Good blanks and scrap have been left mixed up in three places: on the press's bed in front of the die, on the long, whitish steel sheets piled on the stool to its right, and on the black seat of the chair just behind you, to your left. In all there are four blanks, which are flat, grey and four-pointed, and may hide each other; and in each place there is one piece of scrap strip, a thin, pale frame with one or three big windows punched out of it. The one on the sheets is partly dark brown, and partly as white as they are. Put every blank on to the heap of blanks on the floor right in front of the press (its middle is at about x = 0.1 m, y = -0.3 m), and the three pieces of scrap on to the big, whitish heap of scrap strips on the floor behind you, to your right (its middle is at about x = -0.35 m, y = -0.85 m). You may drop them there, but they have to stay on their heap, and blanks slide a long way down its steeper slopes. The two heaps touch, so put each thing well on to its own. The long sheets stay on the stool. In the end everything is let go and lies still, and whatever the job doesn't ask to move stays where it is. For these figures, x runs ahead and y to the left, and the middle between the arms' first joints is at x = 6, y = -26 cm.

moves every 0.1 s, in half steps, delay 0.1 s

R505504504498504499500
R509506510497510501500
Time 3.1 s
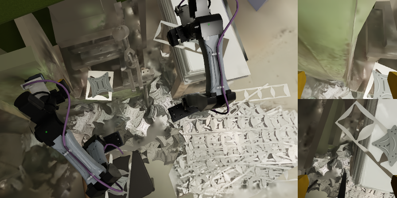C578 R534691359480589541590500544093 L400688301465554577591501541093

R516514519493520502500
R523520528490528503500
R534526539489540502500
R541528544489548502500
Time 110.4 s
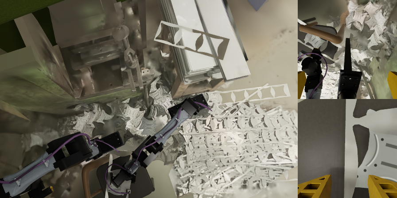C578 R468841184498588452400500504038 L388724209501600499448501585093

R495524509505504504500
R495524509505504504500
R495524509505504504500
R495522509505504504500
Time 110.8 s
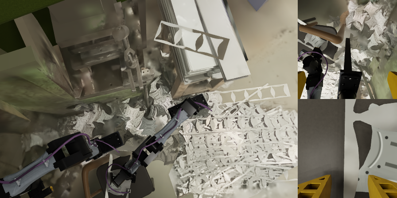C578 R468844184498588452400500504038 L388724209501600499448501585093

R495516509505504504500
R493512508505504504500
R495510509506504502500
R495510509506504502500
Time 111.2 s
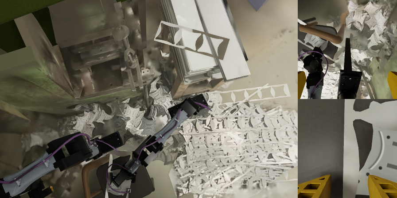C578 R468845183498588452400500504038 L388724209501600499448501585093

R496510509506504502500
R498510510506504502500
R498510510506504502500
R498510510506504502500
R499510508
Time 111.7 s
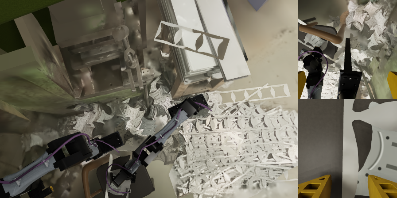C578 R467845183498588452400500504038 L388724209501600499448501585093

R499508508
R501508509
R501508509
R501508509
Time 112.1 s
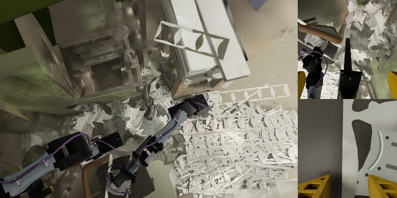C578 R467845183496588453400499505038 L388724209501600499448501585093

R501508509503502499461
R502508507503502499461
R506508507501500496485
R509508505500498496490
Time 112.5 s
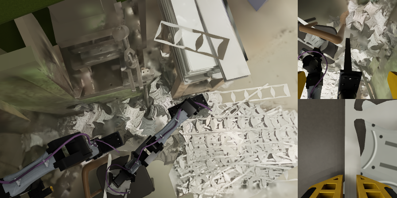C578 R466845183494589454400497507011 L388724209501600499448501585093

R509508505500498496490
R509508504501498496490
R512508502
R509506504
R509508505
R509506505
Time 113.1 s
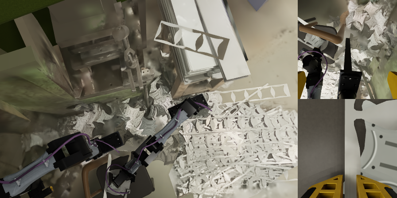C578 R466845183494589454400497507011 L388724209501600499448501585093

R509498505
R509488505
R509468505
R509450504
R511418500501496496490
R505388487498494499490
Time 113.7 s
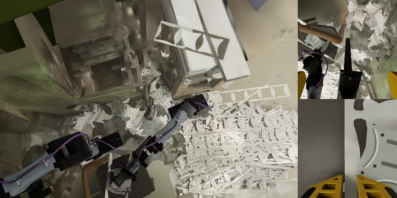C578 R469845186496589456400498505011 L388724209501600499448501585093

R520378471496488499490
R529378453493482502490
R538382442490474503490
R519394441488478508490
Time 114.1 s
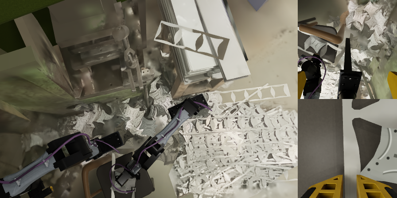C578 R478840189505592460400505499011 L388724209501600499448501585093

R526396433484470509490
R534392429479464509490
R538388429477460508490
R551384430476454506490
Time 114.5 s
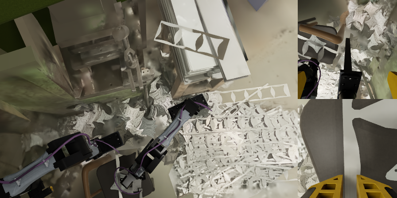C578 R487838190511593465401508488011 L388724209501600499448501585093

R559384431474450505490
R552388437475454503490
R557392443475454503490
R560396446476452501490
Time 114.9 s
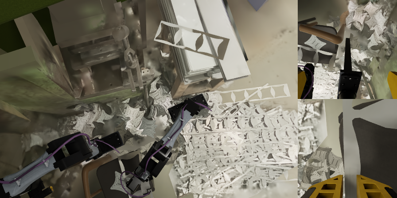C578 R499834189520593468405510470011 L388724209501600499448501585093

R558398450476456501490
R563398449476454501490
R568398451475454499490
R566400453475454499490
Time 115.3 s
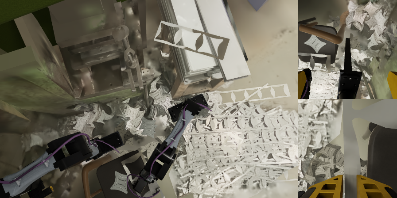C578 R511831191528592473413513452011 L388724209501600499448501585093

R569402454475454499490
R572402457474454496490
R571404461476456495490
R575404462474456494490
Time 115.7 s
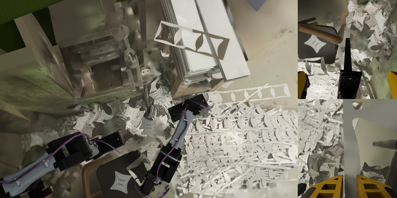C578 R523828193535591479424515436011 L388724209501600499448501585093

R578404466474454494490
R578406466475456492490
R580406466475456492490
R582408472476456491490
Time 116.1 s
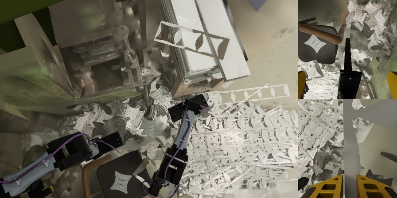C578 R535824195541590486439516423011 L388724209501600499448501585093

R580408475476458491490
R582410476476458489490
R585410479476456489490
R583412479476458489490
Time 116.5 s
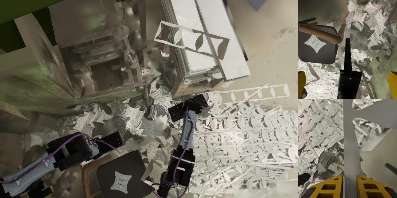C578 R547821198545589493455516412011 L388724209501600499448501585093

R587410485477458487490
R589410487478458485490
R587412486478458485490
R588412489478458485490
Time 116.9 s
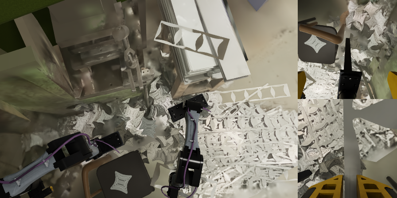C578 R559817202548588501473516405011 L388724209501600499448501585093

R591412492479458483490
R589414496481460484490
R591414499481460482490
R594414502481458482490
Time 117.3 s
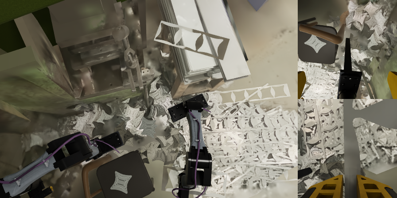C578 R570814206549586509493515401011 L388724209501600499448501585093

R589414502481460482490
R592412506482460480490
R595412509482460480490
R591414508482462480490
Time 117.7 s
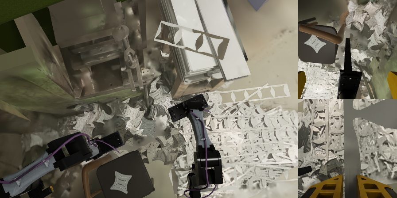C578 R582811211549585518513513402011 L388724209501600499448501585093

R592414512483462478490
R588416511485464479490
R580418510485468479490
R571420506486472480490
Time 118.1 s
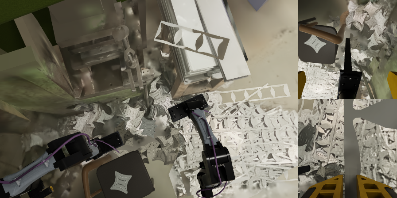C578 R592808216547585525531510405011 L388724209501600499448501585093

R561422502486476480490
R552424499488480480490
R549426495488484480490
R545428494488486480490
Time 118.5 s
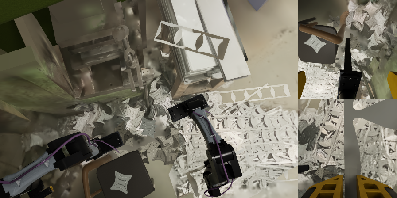C578 R598806219546584529541509409011 L388724209501600499448501585093

R544428491488486480490
R543428493488486480490
R543430493490488481490
R546428492490488481490
